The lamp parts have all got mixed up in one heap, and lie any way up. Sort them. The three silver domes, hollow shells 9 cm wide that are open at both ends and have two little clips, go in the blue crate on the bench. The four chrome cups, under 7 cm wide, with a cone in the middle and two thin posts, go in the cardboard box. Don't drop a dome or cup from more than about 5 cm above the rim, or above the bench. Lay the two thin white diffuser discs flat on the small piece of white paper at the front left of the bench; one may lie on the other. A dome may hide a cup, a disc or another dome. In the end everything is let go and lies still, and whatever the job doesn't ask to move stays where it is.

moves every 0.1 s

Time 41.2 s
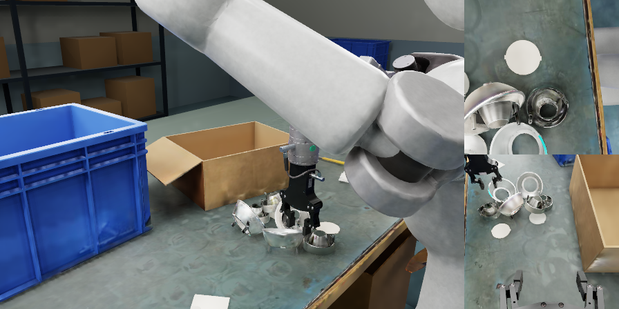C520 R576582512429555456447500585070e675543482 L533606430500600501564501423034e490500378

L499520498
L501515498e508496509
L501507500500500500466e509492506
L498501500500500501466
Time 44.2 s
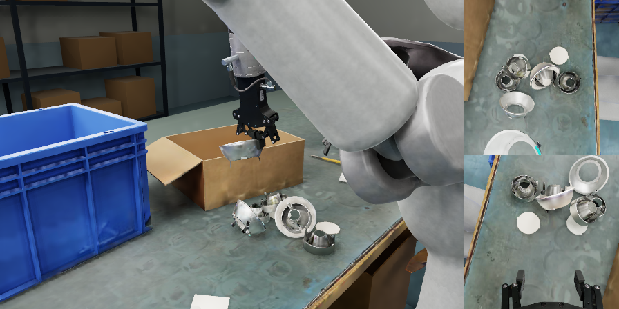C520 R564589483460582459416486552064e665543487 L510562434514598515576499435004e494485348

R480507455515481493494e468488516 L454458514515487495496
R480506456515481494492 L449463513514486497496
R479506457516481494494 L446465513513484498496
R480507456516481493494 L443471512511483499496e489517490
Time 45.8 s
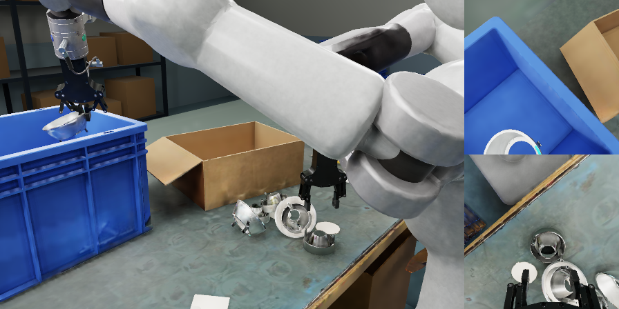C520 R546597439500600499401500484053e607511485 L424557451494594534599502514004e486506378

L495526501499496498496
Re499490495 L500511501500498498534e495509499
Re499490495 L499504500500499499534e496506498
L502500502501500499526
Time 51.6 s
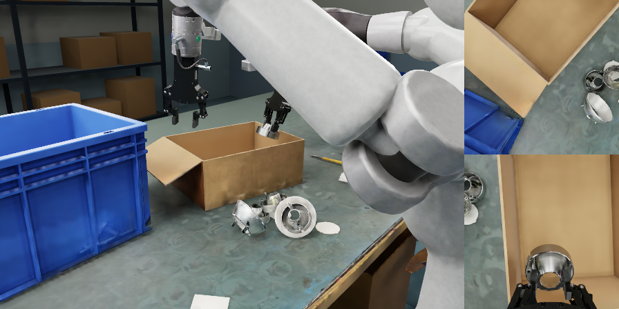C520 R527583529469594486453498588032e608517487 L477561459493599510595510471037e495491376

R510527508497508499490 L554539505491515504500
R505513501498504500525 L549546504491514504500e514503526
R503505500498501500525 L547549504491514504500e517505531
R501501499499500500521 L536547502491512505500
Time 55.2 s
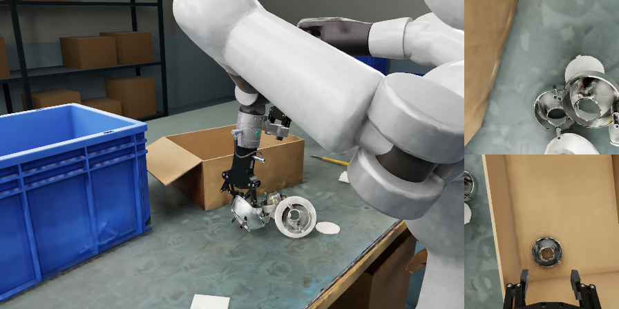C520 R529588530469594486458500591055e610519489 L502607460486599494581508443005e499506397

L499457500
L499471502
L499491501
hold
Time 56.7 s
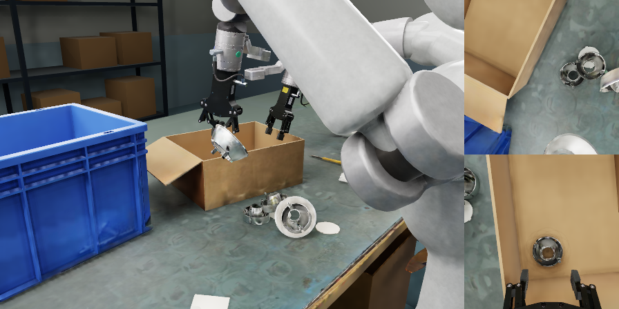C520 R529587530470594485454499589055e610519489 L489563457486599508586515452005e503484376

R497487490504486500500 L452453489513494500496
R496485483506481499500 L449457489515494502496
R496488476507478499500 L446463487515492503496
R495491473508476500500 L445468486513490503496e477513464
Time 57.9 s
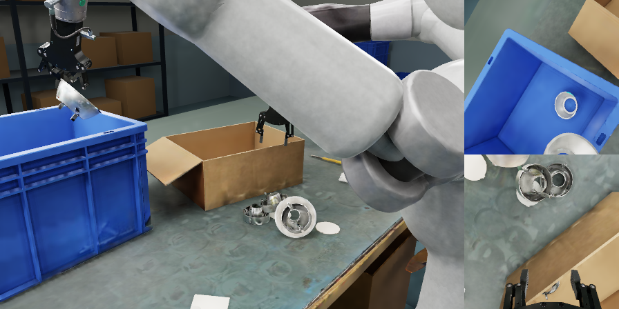C520 R526583500490599491401491509055e607506482 L417537438470589533593535491005e487496359

R495502472505476496500 L442524485502494498496
R495502473505476495500 L445533485502493498496
R495503473505476495500e482489484 L461541490503494497496
R495504472504476495500e481489482 L474545494503495498496e487532505
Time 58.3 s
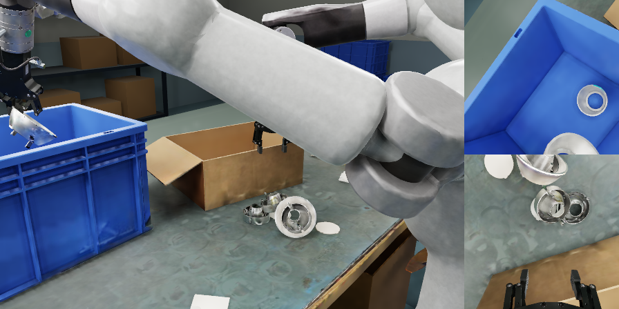C520 R524585490498600494403497477055e602504478 L399548433469589534594533499005e483506368

R497503475505477494500 L486536496502497499496
R497504475505477494500 L495526499503498498496
R496505473505476494500 L500512500502499499534
R495505472505476495500 L500504499500499499534
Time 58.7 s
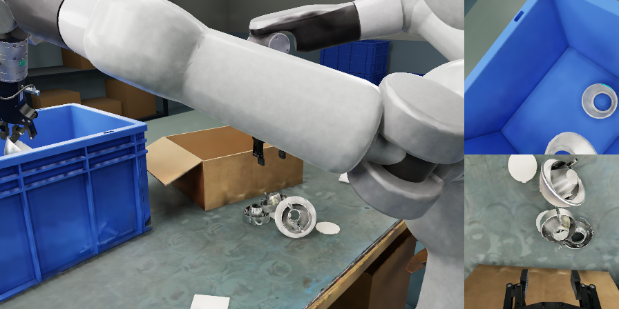C520 R523588479508600504419508442055e594502472 L395559432469588535595532503021e479512365

R496505475504478496500 L500500500500500499526
R496504478503480497500e489492484 L500500501500500500507
R497503484502486498500e492491485
R499501492503492499500
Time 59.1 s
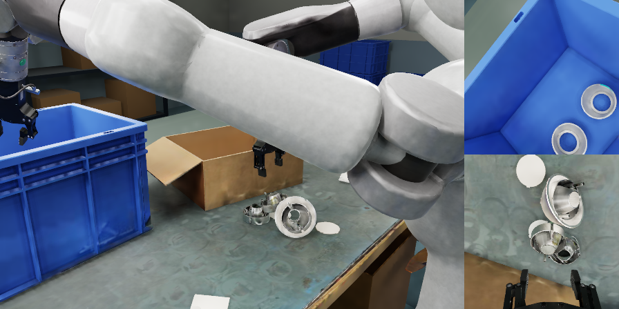C520 R522589471510599509435513425055e590500467 L395559432469588535595532503037e480512366

R500500497502496500500
hold
hold
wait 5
R501510502499501501500
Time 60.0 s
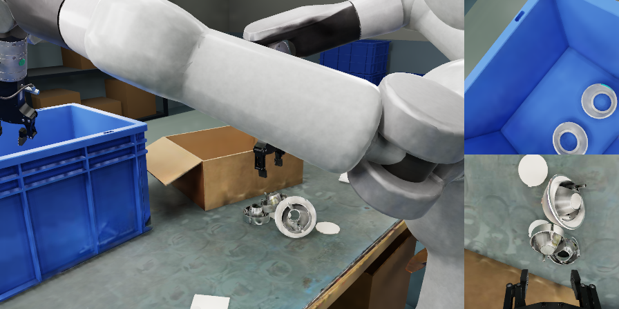C520 R522590470509599511437514423055e590500467 L395559432469588535595532503037e479512365

R503520503498502502500
R506524504497502501500
R507523504496502501500
R505520504498502501500
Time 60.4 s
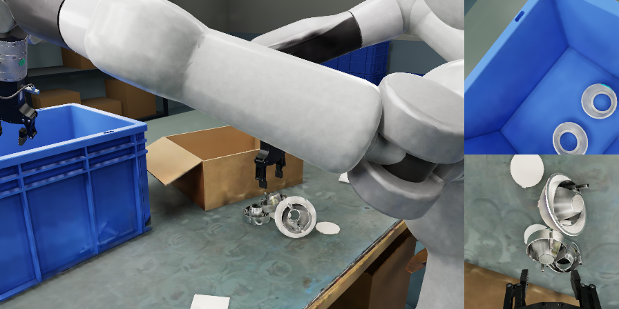C520 R523598471506600507436509424055e592503470 L395559432469588535595532503037e479512365

R504518503
R503516501e501514510
R503516501e501515511
R502516499
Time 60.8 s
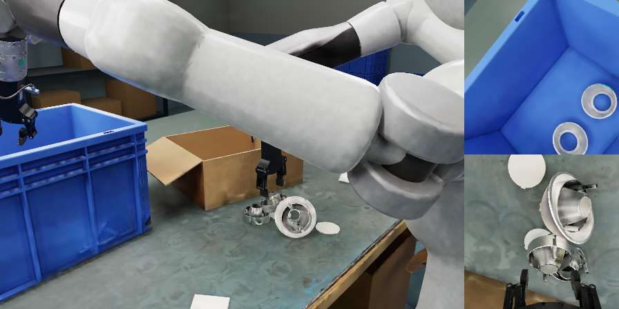C520 R523604472506600507435509424055e592507473 L395559432469588535595532503037e479512365

R502514500
R502512501
R503511501
R503508501499500499460
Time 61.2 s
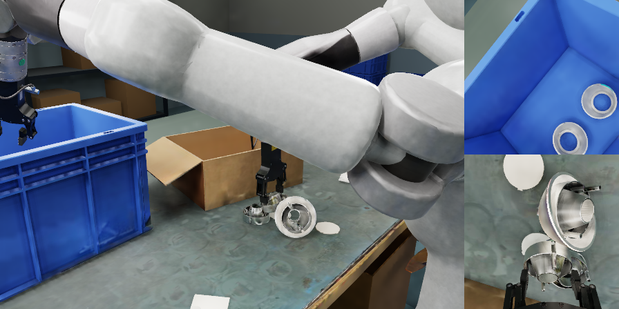C520 R524607472506600507435509424050e591509474 L395559432469588535595532503037e479512365

R502504501499500499460
R501502502500501500460
R501502501500501500470
R502502501500501500470
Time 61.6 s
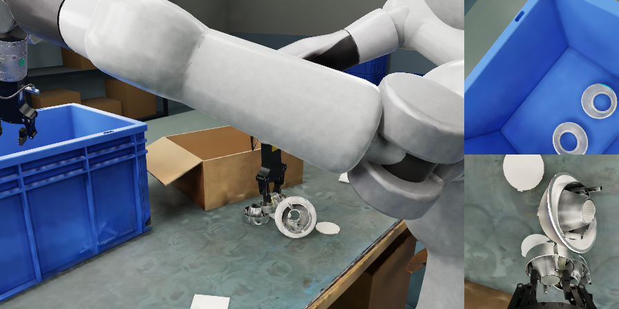C520 R524608472506600507435509424031e591509474 L395559432469588535595532503037e479512365

R502501501500501500470
R501498501
R501495501
R501490501
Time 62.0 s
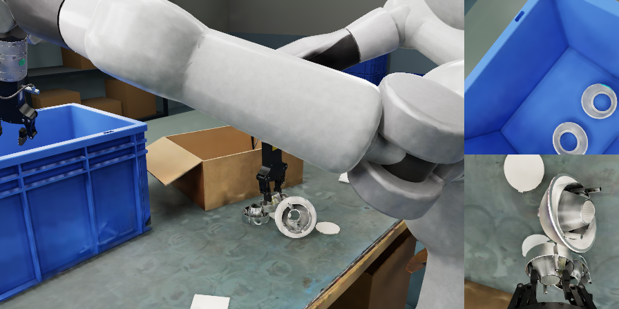C520 R524607472506600506435509425031e592508474 L395559432469588535595532503037e479512365

R500486501
R500483502
R500481502
R500477502
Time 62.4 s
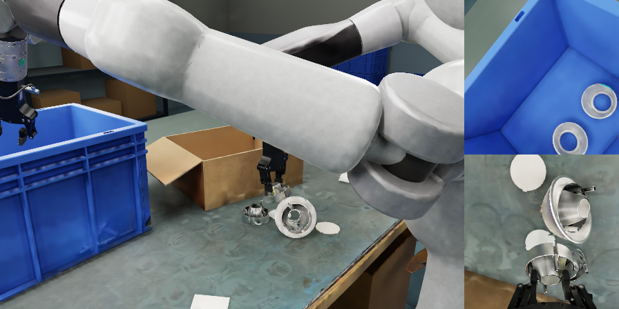C520 R524600471506600506435509424031e593505473 L395559432469588535595532503037e479512365

R499474502
R499483503
R499494503
hold
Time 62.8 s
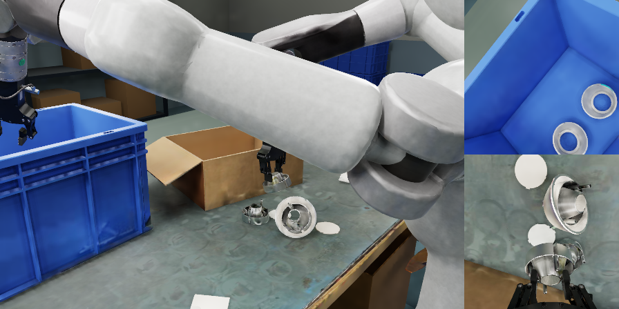C520 R524595472506600507435509424031e594503472 L395559432469588535595532503037e479512365

hold
R500494504499504501490
R499489508498508502490
R497479515498515504490
R497473519497520505490
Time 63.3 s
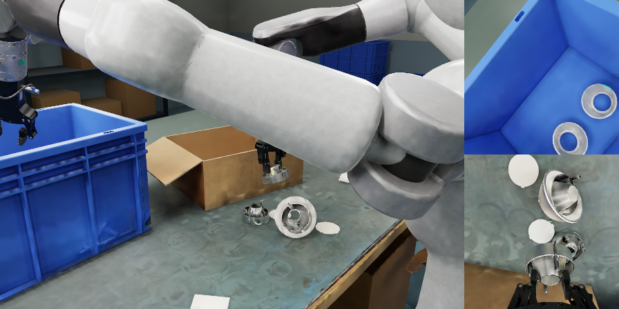C520 R523589475503600502424504435031e597501473 L395559432469588535595532503037e480511365

R496470525496522507490 L510494502499502500500
R495470527496523507490e513489500 L519488503498504500500
R495472530496523507490e511491500 L536479505497506499500
R495473533497523507490 L549475506496507498500
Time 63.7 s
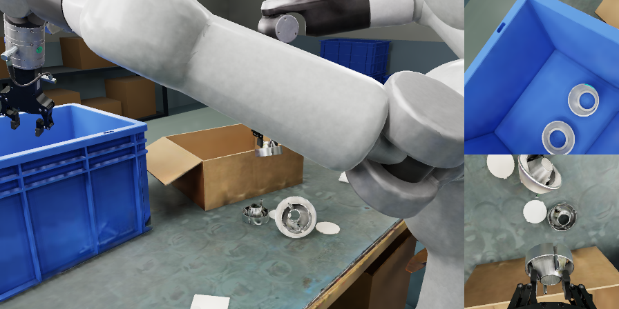C520 R521577485492600496407491463031e602498474 L406553434472590533595531497037e481506359

R495478535495524506490 L560476509496509499500
R494482537495524506490 L564482509495510499500
R494492538495523507490 L567491509495510499500
R495499539495523506490 L567498509495510499500
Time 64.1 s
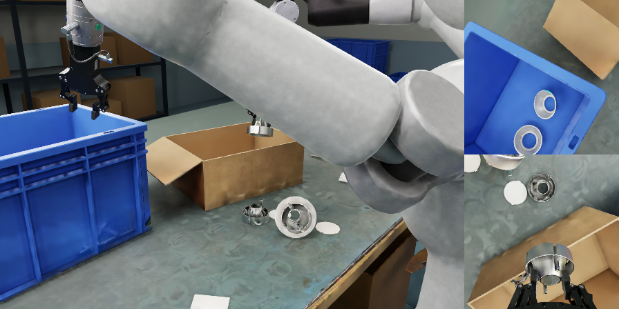C520 R517570499481598493402480497031e604500477 L432548438478593530594528482037e484499351

R495507539495524506490 L567506509494510499510
R495512538495524506490 L566511509494510498510
R496518536494523506490 L565518510495511498511
R495522535494523506490 L564522510495511499506
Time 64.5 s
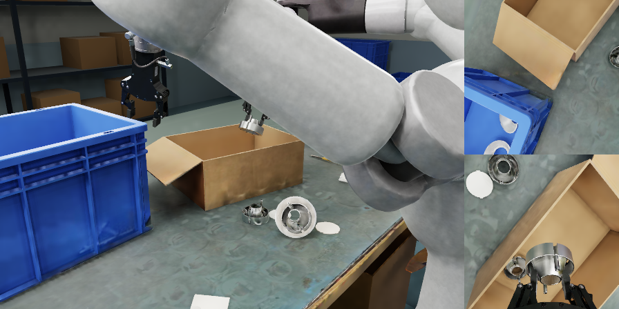C520 R514574514469595494410472532031e604506481 L459553443485595526592524467050e486496350

R496526533495523506490e504525514 L564527509494511498508e505493510
R497528531495523506490e506525514 L563530509494511498506e505493516
R496529527493523507490 L559532507494510499509
R497530527494523506490 L561534508494510498506
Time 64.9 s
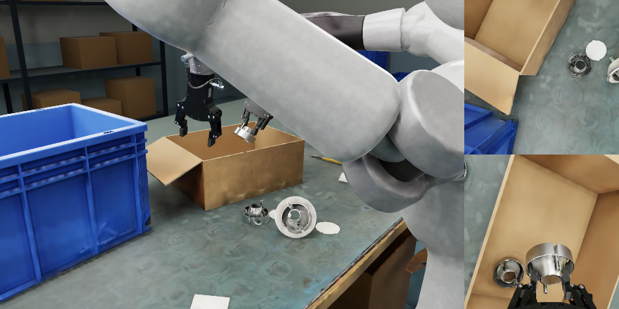C520 R511582526459591499426468559031e605514485 L481564446490597521587519455058e486495355

R498529524495520505490 L561536508494510498509
R498527520495518504490 L561537508494510499506
R499520514496513503490 L561537507493510499505e515494539
R500514509498508502490 L560536507493510500500
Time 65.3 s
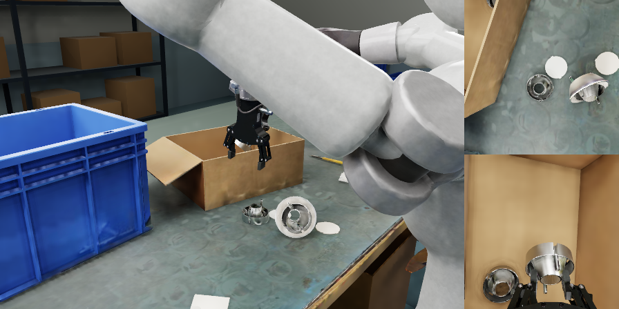C520 R510592535454589505447468578031e605521487 L509579451495599514580512441068e489497370

R501507504499504501526 L559536507494509500500
R501504501499502500526 L561536506494510499500e522505546
R501502500499501500522 L562533507494510499500e527506547
R501502500500500500506 L562531508494510499500
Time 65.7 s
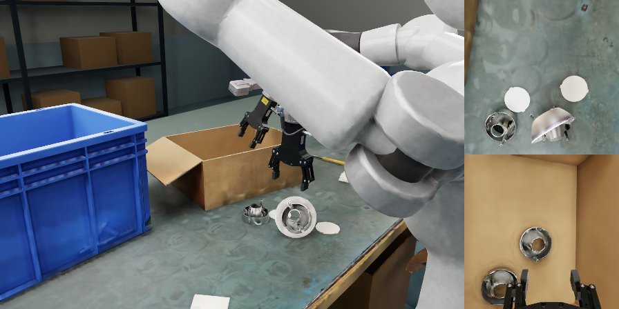C520 R510593535453588506449468580055e605522487 L531591454498600507573507432068e496498387

R501502500 L558526507494510499500
L554521506495508499500
L539514505497505499500e531498524
L526509503498504499500e528491514
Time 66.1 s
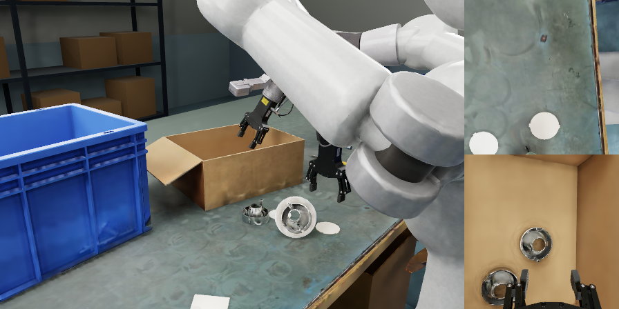C520 R510593535453588506449468580055e605522487 L553600457501600501565500424068e508502401

L508504502
L502502501
hold
hold
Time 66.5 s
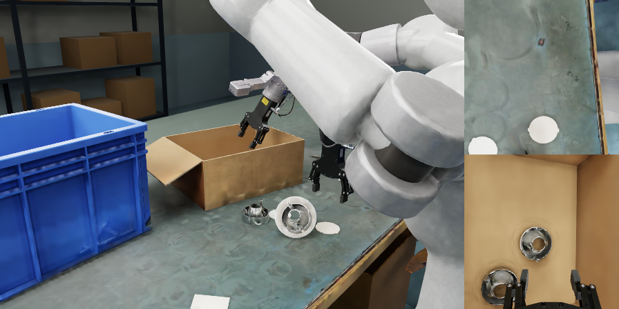C520 R510593535453588506449468580055e606522488 L554601458500600500564500423068e511501403

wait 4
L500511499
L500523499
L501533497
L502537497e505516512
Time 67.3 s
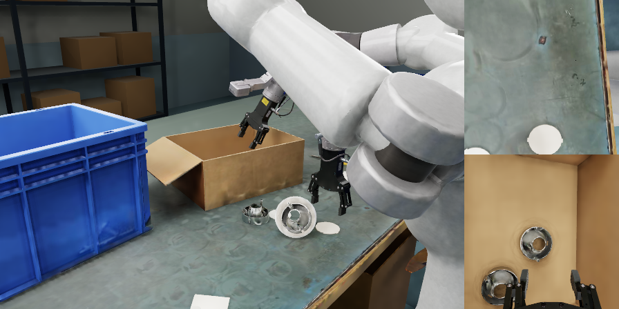C520 R510593535453588506449468580055e606522488 L554610458500600501564501423068e511505406

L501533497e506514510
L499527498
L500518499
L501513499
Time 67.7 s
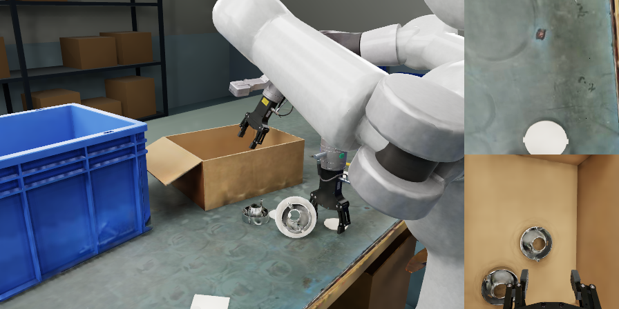C520 R510593535453588506449468580055e606522488 L554620458500600500564500423068e512510409

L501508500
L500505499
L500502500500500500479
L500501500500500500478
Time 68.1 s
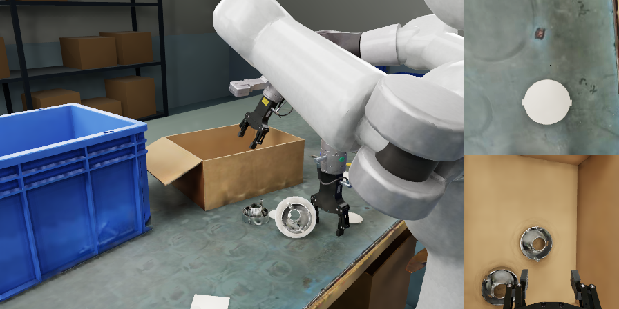C520 R510593535453588506449468580055e606522488 L554621458500600500564500423056e512511409

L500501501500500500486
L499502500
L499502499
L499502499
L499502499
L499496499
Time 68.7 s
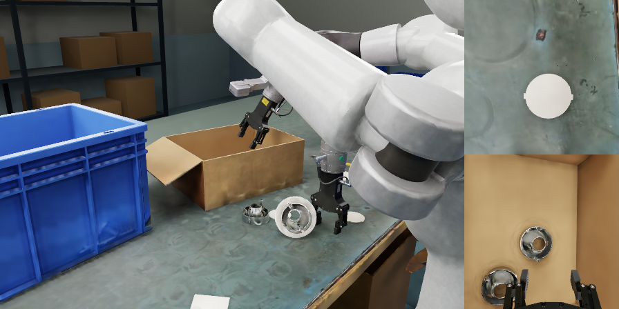C520 R510593535453588506449468580055e606522488 L554621458500600500564500423048e512510409

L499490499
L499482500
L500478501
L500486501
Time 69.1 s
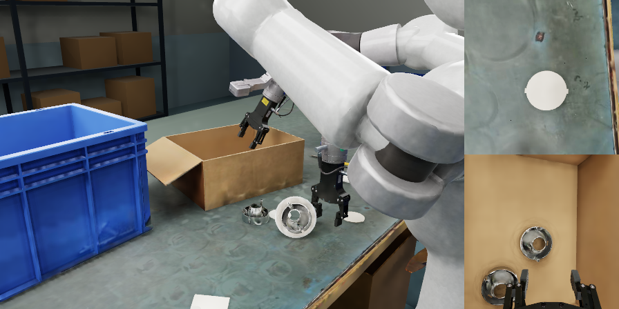C520 R510593535453588506449468580055e606522488 L554615458500600500564500423047e513507407

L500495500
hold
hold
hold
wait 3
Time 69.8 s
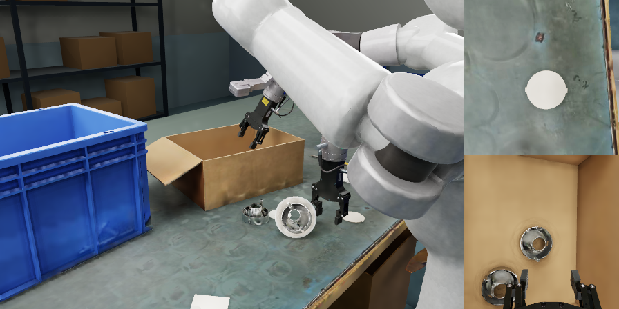C520 R510593535453588506449468580055e606522488 L554614457500600500564500423047e512506407

L506499505503501496522
L513498510506502492522
L523499516508502490514
L531501520508502489500
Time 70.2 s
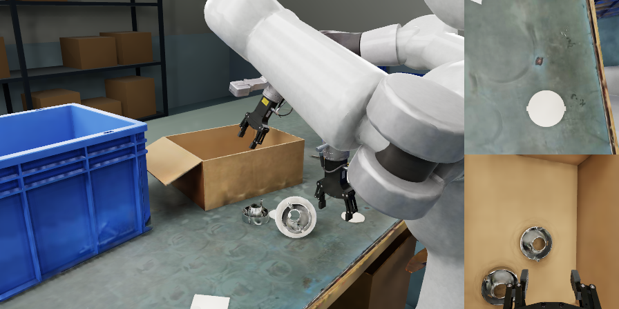C520 R510593535453588506449468580055e606522488 L561614463511599509562500422068e510509407

L533503520506501491500
L531504521505501494500e501526511
L526507515502501496500e503526511
L520510508
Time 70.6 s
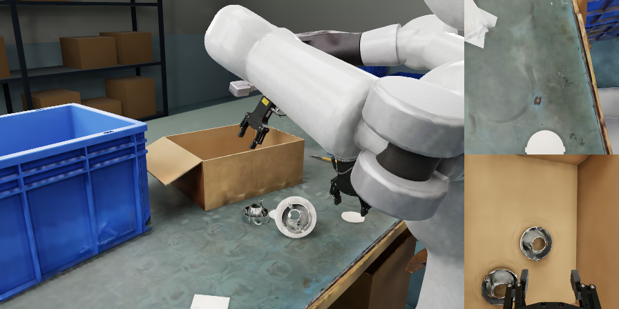C520 R510593535453588506449468580055e606522488 L572615471519597515562500421068e510517410

L510511505
L505511502
L502511500
L501511500e497515502
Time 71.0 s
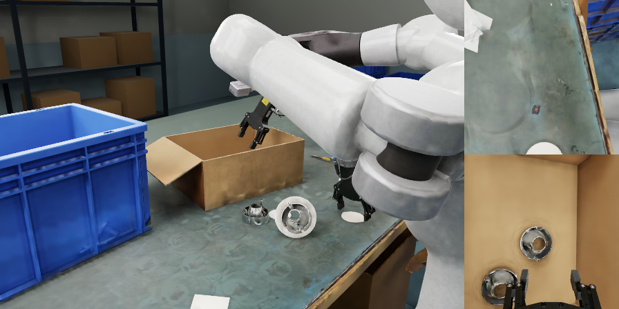C520 R510593535453588506449468580055e606522488 L573619472519597515561500421068e512520412

L501509500e496514501
L502506499
L500502500500500500478
L500501501500500500478
